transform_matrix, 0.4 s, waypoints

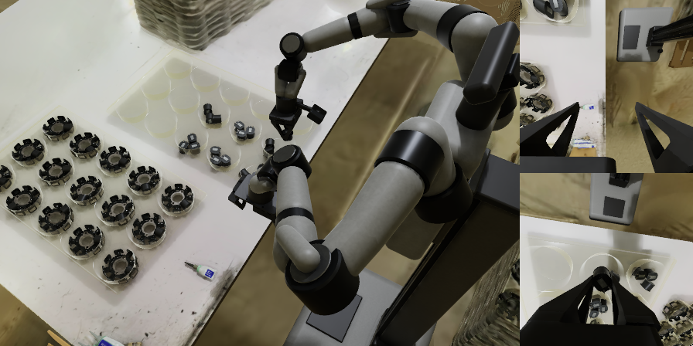R 398 -127 87, -12 13 -98, -10 99 14, 28. L 312 182 160, 2 0 -100, -100 0 -2, 89. Camera 42 666 1110, 28 -50 -82, -87 -49 0
right matrix: -0.988 -0.099 -0.121 0.398 -0.114 0.985 0.126 -0.127 0.107 0.138 -0.985 0.087; gripper: 0.028
left matrix: -0.004 -1.000 0.021 0.312 -1.000 0.004 0.000 0.182 0.000 -0.021 -1.000 0.160; gripper: 0.089

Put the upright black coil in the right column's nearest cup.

right matrix: -0.963 0.266 -0.036 0.411 0.264 0.963 0.048 -0.211 0.047 0.037 -0.998 0.093; gripper: 0.000
